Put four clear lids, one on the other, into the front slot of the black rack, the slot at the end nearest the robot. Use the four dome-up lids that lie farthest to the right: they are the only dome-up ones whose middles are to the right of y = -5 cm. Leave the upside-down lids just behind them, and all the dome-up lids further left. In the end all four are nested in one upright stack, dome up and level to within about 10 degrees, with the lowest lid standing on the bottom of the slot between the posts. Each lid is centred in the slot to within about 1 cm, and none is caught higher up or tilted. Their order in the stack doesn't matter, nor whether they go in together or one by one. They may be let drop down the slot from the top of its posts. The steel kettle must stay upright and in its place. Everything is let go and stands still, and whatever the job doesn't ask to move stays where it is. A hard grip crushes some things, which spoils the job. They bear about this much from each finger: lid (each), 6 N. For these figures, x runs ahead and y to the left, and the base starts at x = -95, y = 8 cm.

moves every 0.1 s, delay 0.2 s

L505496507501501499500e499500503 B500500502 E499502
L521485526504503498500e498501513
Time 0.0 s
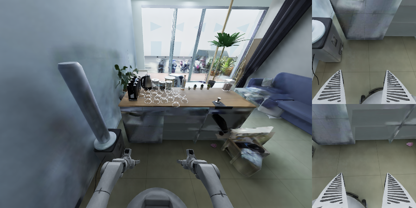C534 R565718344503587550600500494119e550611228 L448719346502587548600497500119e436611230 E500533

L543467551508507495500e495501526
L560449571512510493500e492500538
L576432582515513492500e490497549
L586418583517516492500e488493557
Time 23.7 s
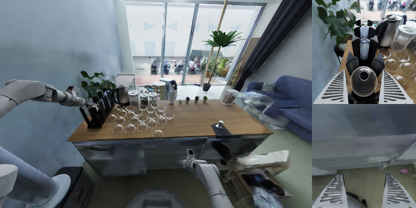C533 R565717344503587550600500494119e550609227 L358612410498571571600498505109e380537270 E500533

hold
hold
hold
L500482500
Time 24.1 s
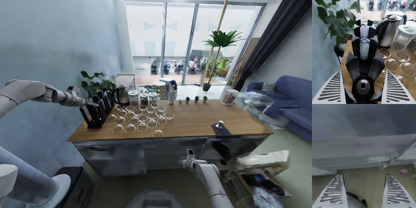C533 R565717344503587550600500494119e550609227 L358612410498571571600498505119e380536270 E500533

L500465500
L505451501501500500478
L509447502501500500478
L507467501500500500491
L503486501
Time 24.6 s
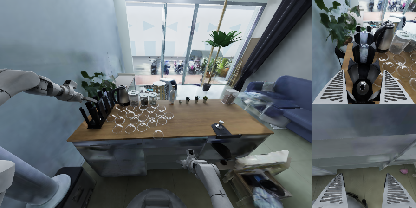C533 R565717344503587550600500494119e550609227 L359600410498571570600498505100e380533269 E500533

L500498500
hold
hold
hold
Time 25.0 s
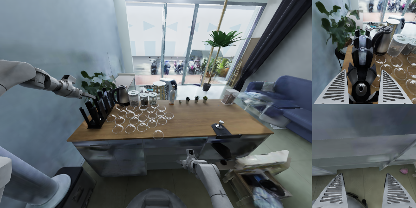C533 R565717344503587550600500494119e550609227 L360594410499571571600498505096e380531270 E500533

hold
hold
L500480500
L500460500
L501466502
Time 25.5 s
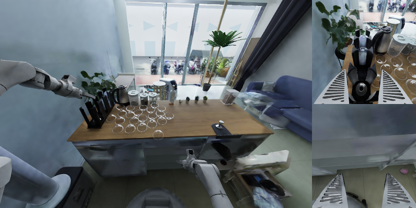C533 R565717344503587550600500494119e550609227 L360593410498571570600498505096e380531270 E500533

L501484503
L501498501
hold
hold
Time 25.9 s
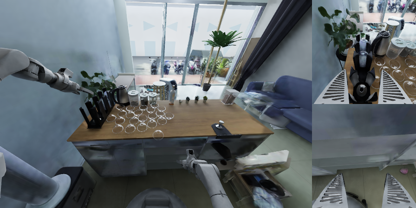C533 R565717344503587550600500494119e550609227 L360584410498571571600498505096e380528271 E500533

hold
L510507504500503502500e500503501
L541527515499511505500e502510507
L586555524498524508500e505519515
L636579519498536508500e508528520
L595552508499524504500e505520512
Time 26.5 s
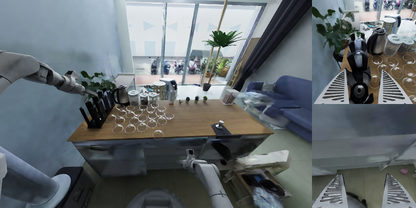C534 R570721346503587550600500494119e555613229 L376595415502572570600503494096e386534274 E500533

L617560489499529501500e507524512
L672583461498543500500e511533514
L629562462497531498500e508525511
L625547443498530495500e508525507
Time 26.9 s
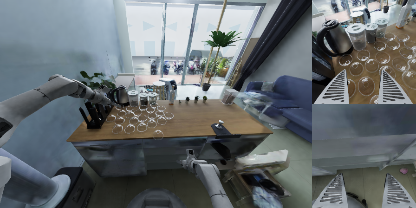C533 R565717344503587550600500494119e550609227 L422619413527574561586509450096e384540279 E500533

L650551411498538493500e511530507
L607535430497527494500e508522505
L575517441499520494500e506516502
L561512448499516495500e505513501
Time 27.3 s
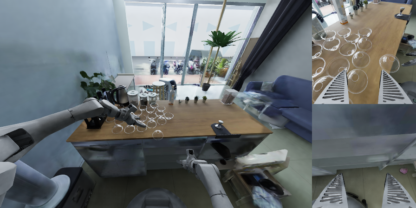C533 R565717344503587550600500494119e550609227 L476641386556574538554502416096e387551283 E500533

L538507466498509496500e503509501
L510501493
L502500499
hold
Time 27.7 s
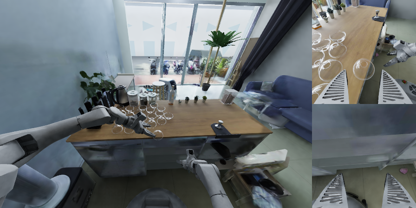C533 R565717344503587550600500494119e550609227 L495645370565571527540498408096e389555283 E500533

hold
L508510504501499500500e505508504
L523532514500495499500e519526513
L538549517500493499500e531538519
L537542510499495499500e529533516
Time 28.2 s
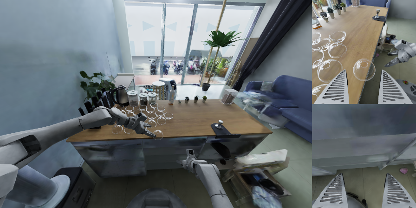C533 R565717344503587550600500494119e550609227 L497649372565571528541499409096e391558284 E500533

L522517502e515516507
L507503500
hold
hold
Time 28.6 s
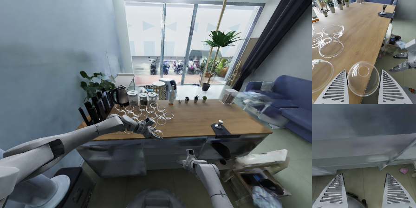C533 R565717344503587550600500494119e550609227 L507661375564571531546497411096e399568289 E500533

hold
L500501501501500501490
L500500501500500501490
L501500499500500500495
hold
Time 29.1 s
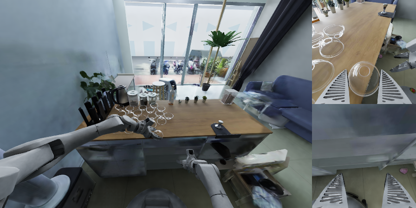C533 R565717344503587550600500494119e550609227 L507662375563571532547498412088e400568289 E500533

hold
hold
L500500500
L500501500
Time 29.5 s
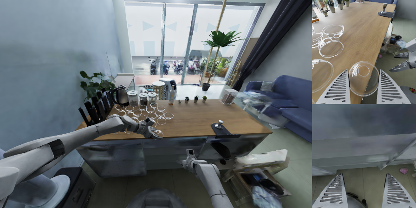C533 R565717344503587550600500494119e550609227 L507662375563571532546498411086e400568289 E500533

hold
L500502500
L500502500
L500502500
L499503500
L499503499
L499504499
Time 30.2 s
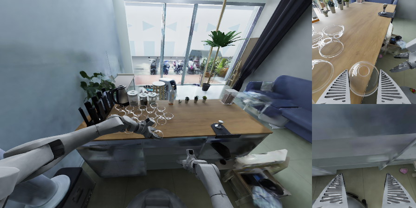C533 R565717344503587550600500494119e550609227 L507662375563570532547498412086e400568289 E500533

L500500500
hold
hold
hold
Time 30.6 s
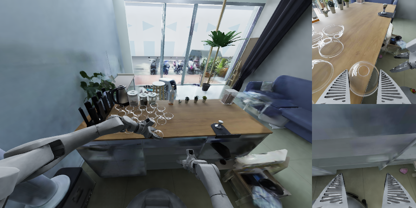C533 R565717344503587550600500494119e550609227 L507662375563570532547498411086e400568289 E500533

L500489500
L500478500
L497465503
L495458503
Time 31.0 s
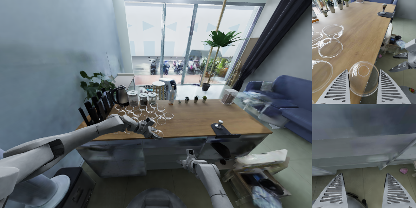C533 R565717344503587550600500494119e550609227 L508660375563571531546498411086e399567289 E500533

L481454506
L468454509
L461455510
L461455510
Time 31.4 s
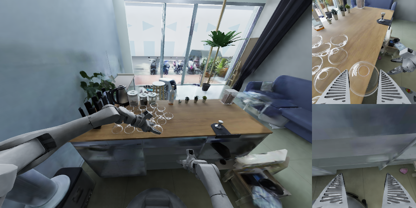C533 R565717344503587550600500494119e550609227 L503643376564571531546498411086e394559288 E500533

L461455510
L462455510
L477472507
L491490504
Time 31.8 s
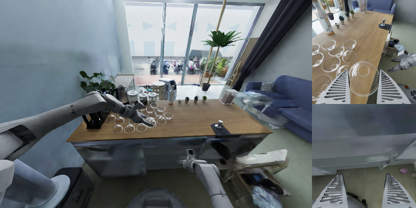C533 R565717344503587550600500494119e550609227 L488625379563571531546498411086e388549284 E500533

L499498500
hold
hold
hold
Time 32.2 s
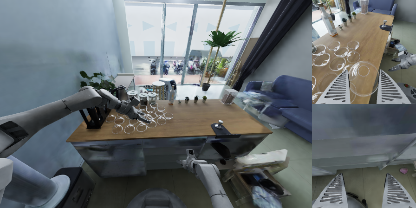C533 R565717344503587550600500494119e550609227 L484621380563571532547498412086e386545282 E500533

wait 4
L487498511501496500500e499499498
L451492538502485501500e496496494
L401486566502472503500e494493490
L354481576501461503500e493490487
L402490543500475502500e495494492
L387488530499472501500e495493490
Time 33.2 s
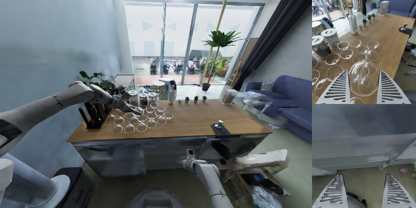C533 R565717344503587550600500494119e550609227 L457614400551570550569502428086e384542279 E500533

L340475529500460500500e493489485
L383486514499472500500e495492489
L394491495498475499500e496493490
L373483486499469497500e495492487
